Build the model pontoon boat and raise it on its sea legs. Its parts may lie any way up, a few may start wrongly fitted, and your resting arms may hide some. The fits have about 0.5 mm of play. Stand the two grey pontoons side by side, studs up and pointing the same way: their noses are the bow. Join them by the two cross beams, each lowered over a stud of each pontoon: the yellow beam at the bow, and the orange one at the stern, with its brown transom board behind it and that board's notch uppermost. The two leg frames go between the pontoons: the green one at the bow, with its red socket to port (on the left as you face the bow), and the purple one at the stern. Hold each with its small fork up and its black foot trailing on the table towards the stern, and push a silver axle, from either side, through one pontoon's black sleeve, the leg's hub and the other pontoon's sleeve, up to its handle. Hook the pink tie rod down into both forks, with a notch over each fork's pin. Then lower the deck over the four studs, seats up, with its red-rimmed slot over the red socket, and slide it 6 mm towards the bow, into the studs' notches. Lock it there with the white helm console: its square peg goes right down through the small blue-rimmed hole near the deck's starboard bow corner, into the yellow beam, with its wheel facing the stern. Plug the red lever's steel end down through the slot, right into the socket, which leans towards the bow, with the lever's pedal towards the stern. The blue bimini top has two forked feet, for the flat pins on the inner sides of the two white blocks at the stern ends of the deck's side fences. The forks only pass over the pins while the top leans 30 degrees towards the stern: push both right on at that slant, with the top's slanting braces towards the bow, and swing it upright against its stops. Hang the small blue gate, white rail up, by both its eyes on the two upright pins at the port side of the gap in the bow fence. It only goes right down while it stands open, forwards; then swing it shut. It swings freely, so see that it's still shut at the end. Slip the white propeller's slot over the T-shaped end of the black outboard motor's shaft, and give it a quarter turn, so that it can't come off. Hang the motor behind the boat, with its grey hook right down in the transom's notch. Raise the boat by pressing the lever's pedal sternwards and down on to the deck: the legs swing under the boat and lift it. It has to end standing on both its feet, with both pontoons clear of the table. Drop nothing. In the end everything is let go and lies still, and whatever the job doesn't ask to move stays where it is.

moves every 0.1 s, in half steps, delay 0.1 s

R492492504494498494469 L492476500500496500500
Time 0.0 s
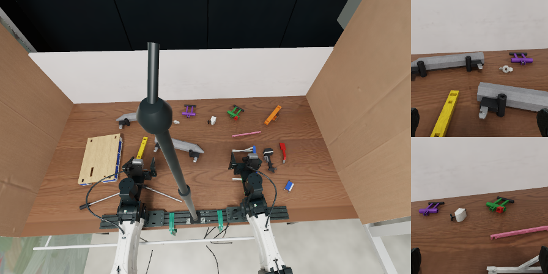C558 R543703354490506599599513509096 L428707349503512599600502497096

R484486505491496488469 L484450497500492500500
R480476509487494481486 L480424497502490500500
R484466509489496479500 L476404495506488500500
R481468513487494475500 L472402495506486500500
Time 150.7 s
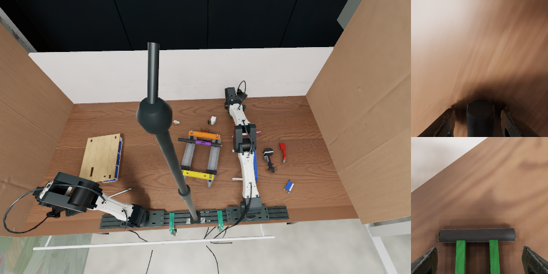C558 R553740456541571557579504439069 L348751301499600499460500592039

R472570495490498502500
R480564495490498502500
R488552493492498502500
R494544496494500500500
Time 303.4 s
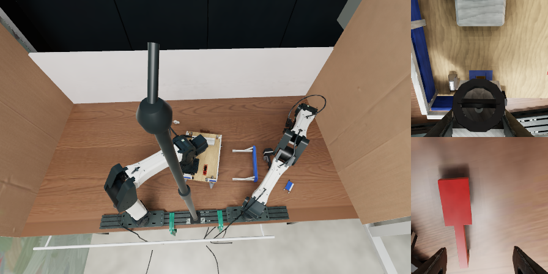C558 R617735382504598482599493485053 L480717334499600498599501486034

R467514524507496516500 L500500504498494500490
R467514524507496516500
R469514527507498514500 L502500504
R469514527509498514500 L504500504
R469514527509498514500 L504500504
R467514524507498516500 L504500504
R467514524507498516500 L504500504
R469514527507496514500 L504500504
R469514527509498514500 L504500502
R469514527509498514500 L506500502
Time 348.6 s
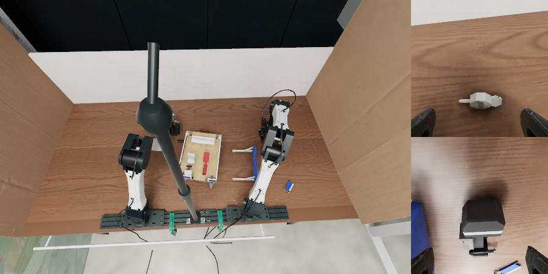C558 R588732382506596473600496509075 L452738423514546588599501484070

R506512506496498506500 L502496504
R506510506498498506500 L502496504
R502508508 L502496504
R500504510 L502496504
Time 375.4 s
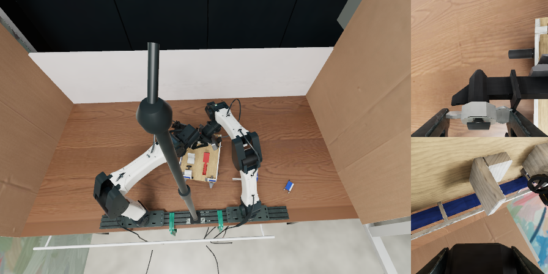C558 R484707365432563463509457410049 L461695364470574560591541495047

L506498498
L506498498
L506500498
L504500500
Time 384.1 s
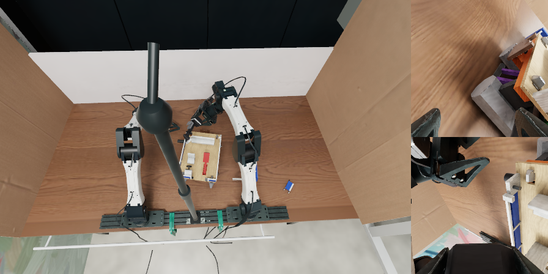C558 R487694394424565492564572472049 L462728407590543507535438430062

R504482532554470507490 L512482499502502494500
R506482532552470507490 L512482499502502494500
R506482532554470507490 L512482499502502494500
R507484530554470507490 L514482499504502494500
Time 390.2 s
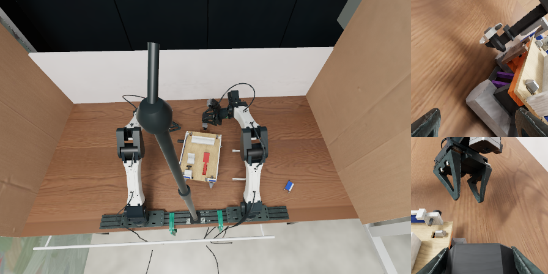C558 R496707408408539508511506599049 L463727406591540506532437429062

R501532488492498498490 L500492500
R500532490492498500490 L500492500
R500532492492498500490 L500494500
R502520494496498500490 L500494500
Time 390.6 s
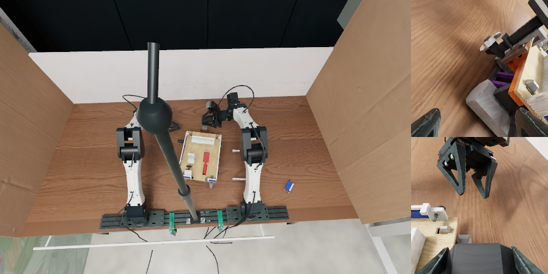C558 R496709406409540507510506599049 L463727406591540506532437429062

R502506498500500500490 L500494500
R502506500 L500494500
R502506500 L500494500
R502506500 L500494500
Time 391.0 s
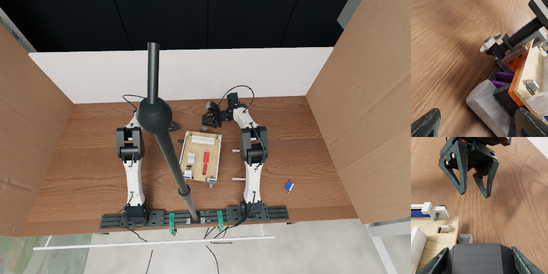C558 R496709406409540506510506599049 L463727406591540506532437429062

R502506500 L500494500
R502506500 L500494500
R502506500 L500494500
R502506500 L500494500
R502506500
R502506500
R502506500
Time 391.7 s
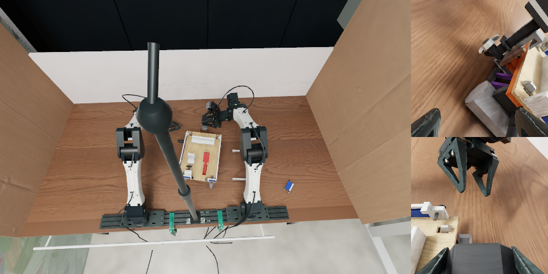C558 R496710406409540506510506599049 L463726407591540506532438429062

R502504500
R502506498
R502504500
R502504500
R502504500
R502504500
R502504500
R502504500
R502504500
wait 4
R506518504496502496490
R508532506494504494490
R508538506494504492490
R506530504496504496490
R502518502498504502490
R502522500
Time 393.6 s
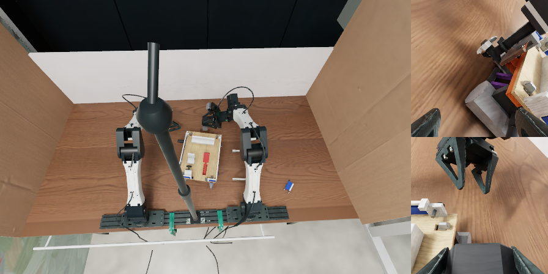C558 R496711406409541507510505599049 L463726407591540506532438428062

R504520496494504502490
R504516498
R504516500
R504516500
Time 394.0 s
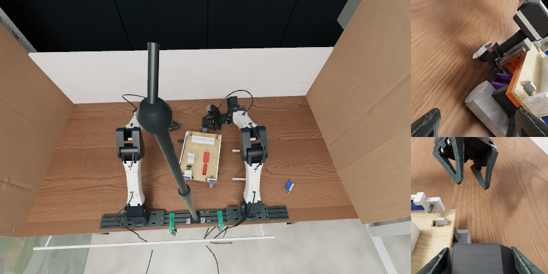C558 R496715405409540508511506599049 L463726407591540506532438428062

R504518500498504500490
R504516500
R504512500
R504508500
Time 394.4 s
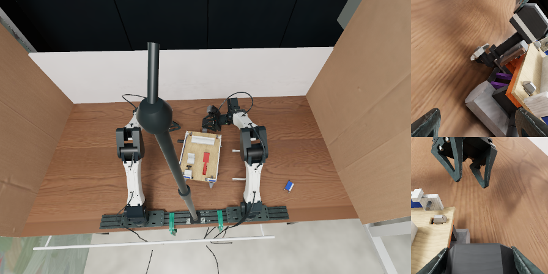C558 R496716405408538509512506599049 L463726407591540506532438428062

R504506500
R504506500
R504506500
R502506500
R502506500
R502504500
R504504500
R502504500
R502504500
R502504500
R504504500
R504504500
R502504500
R502504500
R502504500
R502504500
R502504500
R504504500
R504504500
R502504500
R502504500
R502504500
R502502500500500498490
R500500500
R500500500500500500518
R500500500500500500518
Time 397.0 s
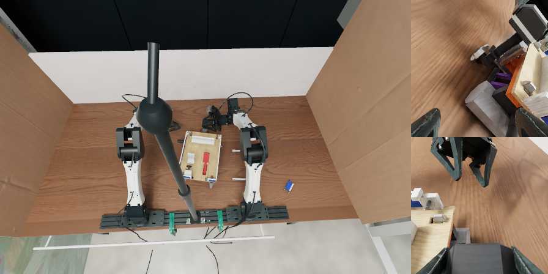C558 R496717405408538509512506599049 L463726407591540506532438428062

R500500500500500500515
hold
hold
hold
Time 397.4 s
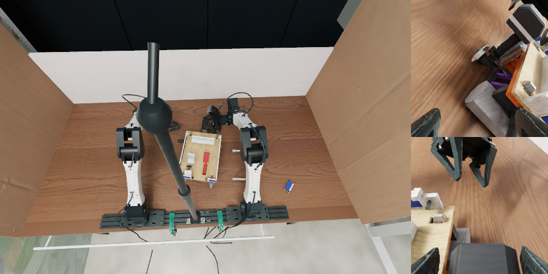C558 R496717405408538509512506599065 L463726407591540506532438428062

R530480501504500500500
R560460503508498500500
R582456508512498501500
R587458516518498503500
R578466502514508493500
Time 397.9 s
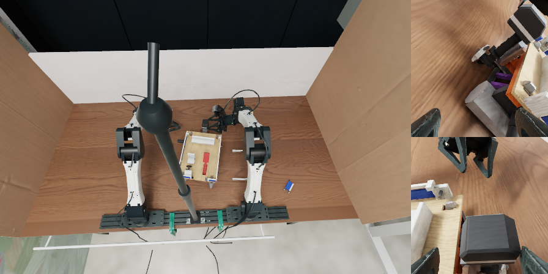C558 R506714403409540507514514598065 L463726407591540506532438429062

R573476489509518484500
R561474471497528480500
R556464469491536480500
R556470469483542477477
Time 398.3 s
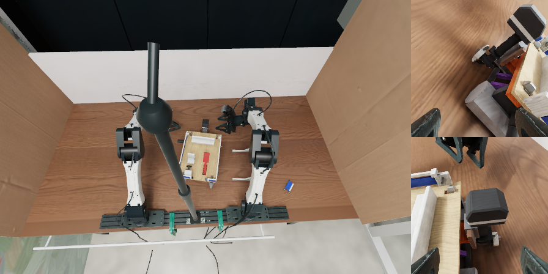C558 R516710400412544516523510597065 L463726407591540506532438429062

R558482469477546475477
R561496471475548473489
R565502471475548473500
R567508471475550473500
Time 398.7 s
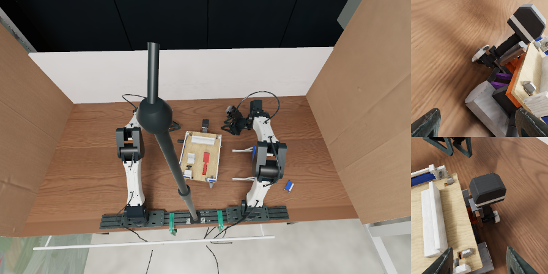C558 R523704393422555529543514589043 L463726407591540506532438429062

R567510471475550473500
R568512469475550473500
R570514469475550471500
R572514467475552471500
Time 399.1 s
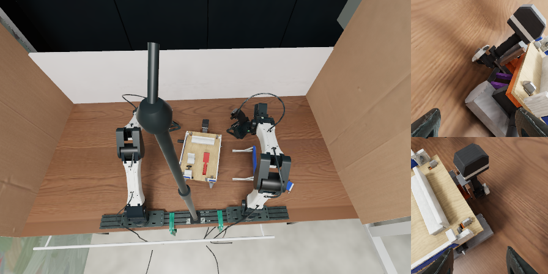C558 R531704387437567539564517575043 L463726407591540506532438429062

R572514467475552471500
R574512466475552471500
R574512466477552471500
R576514464477552469500
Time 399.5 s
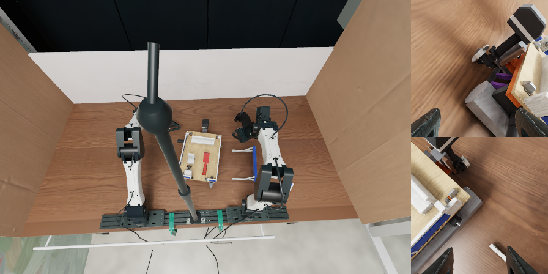C558 R539705381456579543581515556043 L463726407591540506532438429062

R576514464477552469500
R576520464477552469500
R576526462477552469500
R576536460477552469500
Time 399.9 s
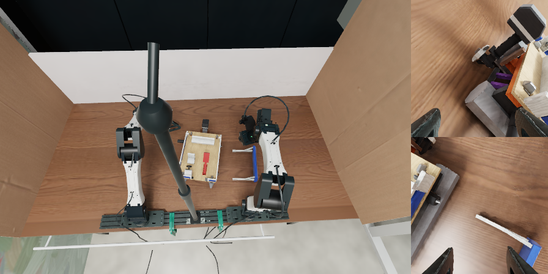C558 R549707374479589540594508532043 L463726407591540506532438429062

R576544460477552469500
R576550458479550469500
R574552460479548469500
R561536471485538473500
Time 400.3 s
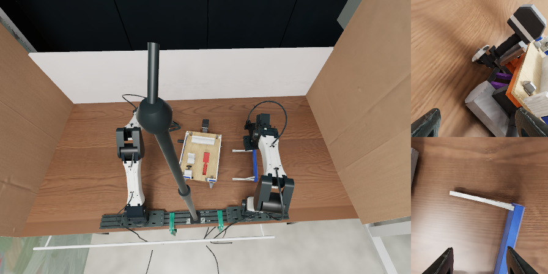C558 R556714369495594533599501512043 L463726407591540506532438429062

R551532486491528478500
R542534496495520484500
R536538496495516486500
R532536496493514488500
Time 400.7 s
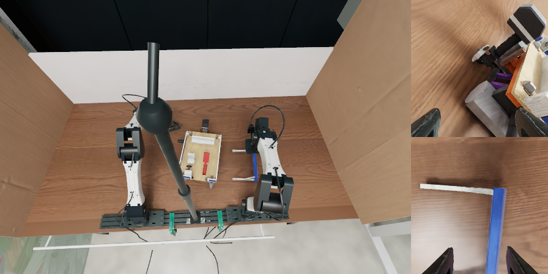C558 R561719366506595530600494500043 L463726407591540506532438429062

R528534497492512490500
R528530497492510490500
R526530497492510492500
R524528497492508492500
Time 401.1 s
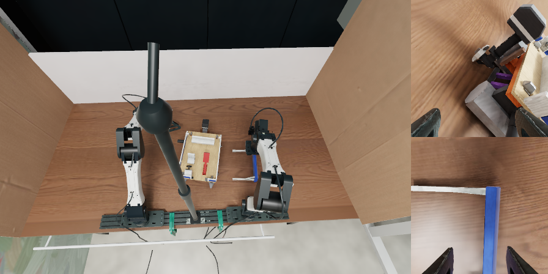C558 R563723366509595529600492496043 L463726407591540506532438429062

R524530497492508492500
R522526497492508492500
R522520495492506492500
R520514497494506492500
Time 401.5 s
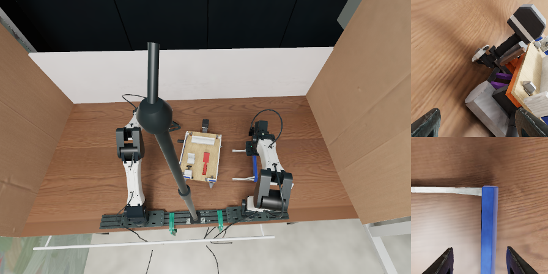C558 R563725366510595528599491495043 L463726407591540506532438429062

R518512497494506492500
R518512497494504492500
R518512497494504494500
R516512497494504494500
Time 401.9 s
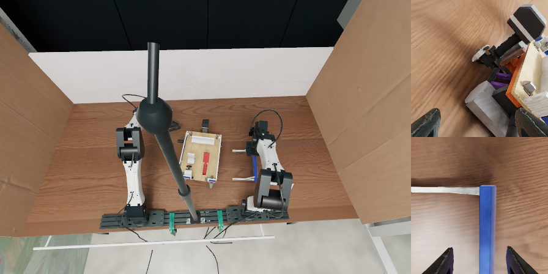C558 R564725366511595528599491494043 L463726407591540506532438429062

R516510499494504494500
R516512499494504494500
R516510499494504494500
R516510499494504494500
R516510499494504494500
R516510499494504494500
R516510499494504494500
R514506499496502494500
R510502500
R506500502
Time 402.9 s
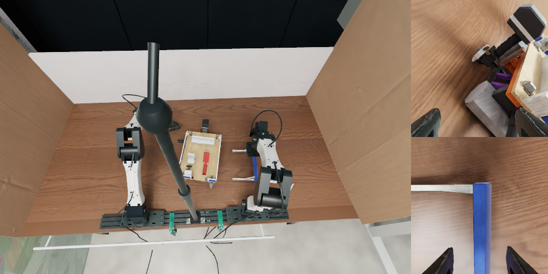C558 R565727366513596525599489493043 L463726407591540506532438429062

R504500502
hold
hold
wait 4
R506520508
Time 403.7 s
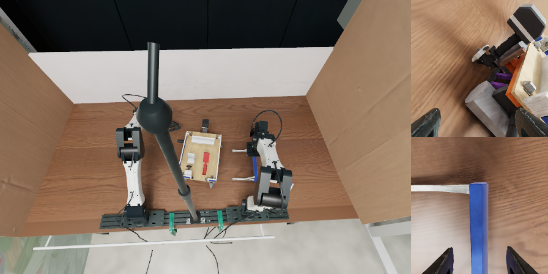C558 R566727366514596525599488493043 L463726407591540506532438429062

R507538512500498498500
R508550504496496498500
R502550494494494500500
R500540496496496502500
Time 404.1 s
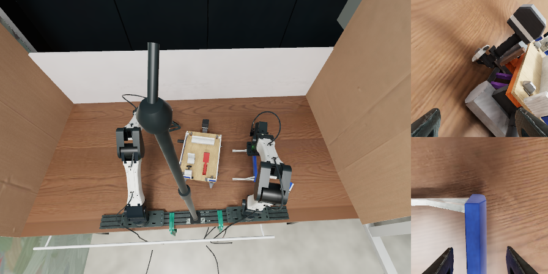C558 R567732369515595527599487492043 L463726407591540506532438429062

R496534496496496502500
R494530496496496504500
R494526496496496504500
R494524496496498506500
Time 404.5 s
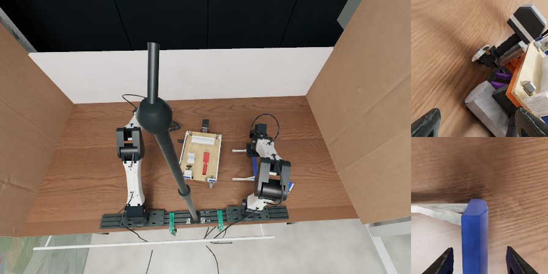C558 R568736370515595527599486493043 L463726407591540506532438429062

R492526496498498506500
R490522494498498506500
R492514490496500504500
R496506492496502502500
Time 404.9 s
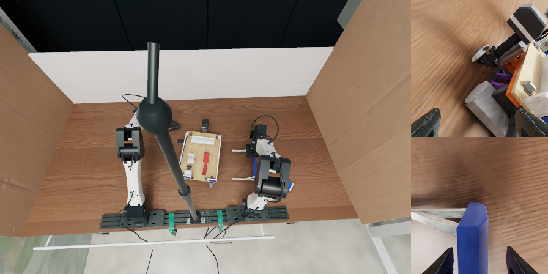C558 R568739370515595527599486493043 L463726407591540506532438429062

R496504492498502502460
R494504494498500502460
R494504494498500502483
R494504494498500502485
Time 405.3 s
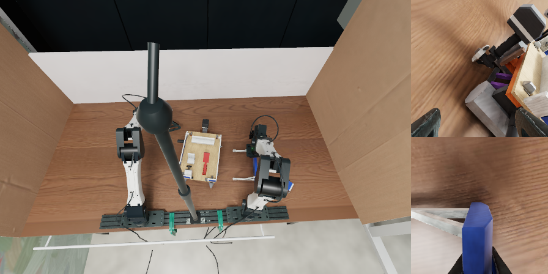C558 R568739370515595526599486493016 L463726407591540506532438429062

R494504494498500502485
R494504494498500502485
R494504494
R494504494
R494504494
R496504494
R496504494
R496504494
R496504494
R496504494
R496504494
R498504494
R494478498500498500490
R492452504502496498490
R491424512506492498490
R492402534514490495490
R484366551524484491490
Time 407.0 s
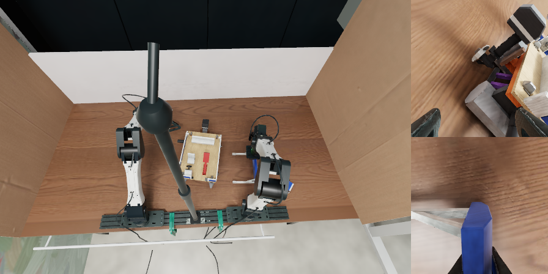C558 R567736366514597520599487494016 L463726407591540506532438429062

R471346553527476489490
R464332550527472487490
R464328548527470485490
R466342546523472483490
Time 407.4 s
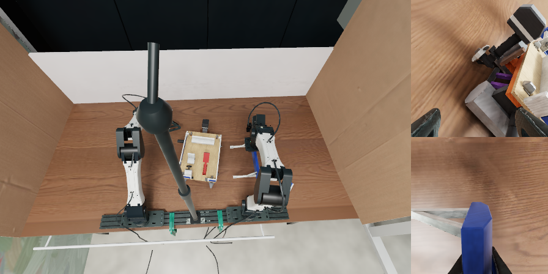C558 R561717370513596526599485504016 L463726407591540506532438429062

R468356544521474483490
R464356544521472483490
R458354546521468481490
R446362549523462479490
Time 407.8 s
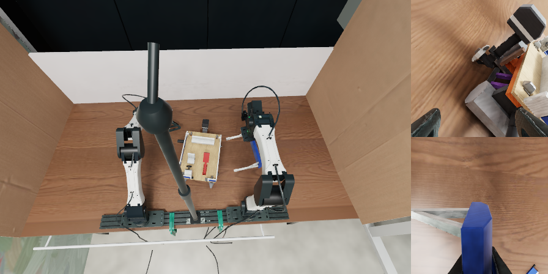C558 R554695374514593534596479517016 L463726407591540506532438429062

R439372551525458477490
R433406551525456475490
R434436549523454475490
R432460549523454473490
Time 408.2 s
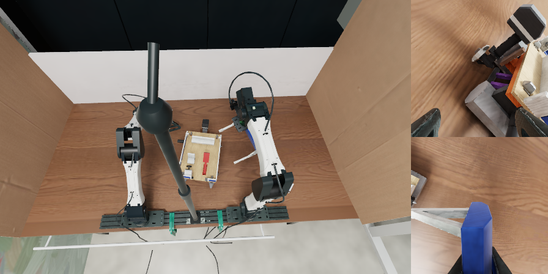C558 R543679380513588546588469535017 L463726407591540506532438429062

R429466551525454473490
R428470547525454471490
R428480543523456471490
R428490541522456469490
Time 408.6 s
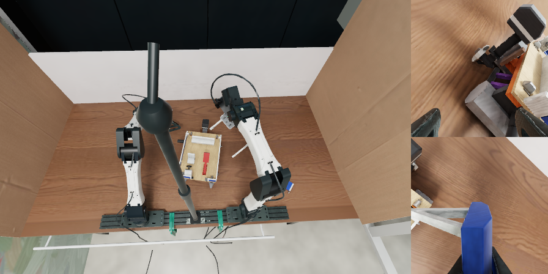C558 R529675387509580560574455549017 L463726407591540506532438429062

R428494541522458467490
R455492528515470475490
R455490528515472475490
R444486535519468475490
